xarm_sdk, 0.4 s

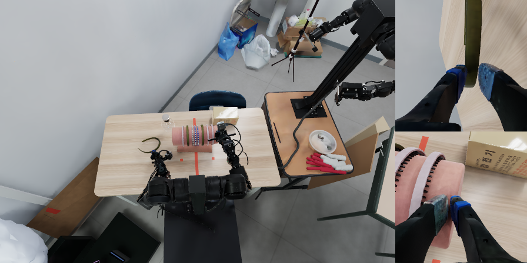R 393 -148 208, 77 14 -62, 19 -98 1, 2. L 335 268 76, 84 40 -37, -30 -22 -93, 12. Camera -179 3 1316, 46 -2 -89, -6 -100 -1
right.set_servo_cartesian([393.4, -148.2, 207.6, 179.0, -51.9, 11.7])
right.set_gripper_position(17)
left.set_servo_cartesian([334.6, 267.7, 75.7, -111.7, -3.8, -63.1])
left.set_gripper_position(110)

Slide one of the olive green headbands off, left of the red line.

right.set_servo_cartesian([390.2, -147.5, 201.7, 179.6, -49.9, 11.8])
right.set_gripper_position(4)
left.set_servo_cartesian([338.3, 267.3, 66.0, -111.5, -0.4, -63.0])
left.set_gripper_position(0)
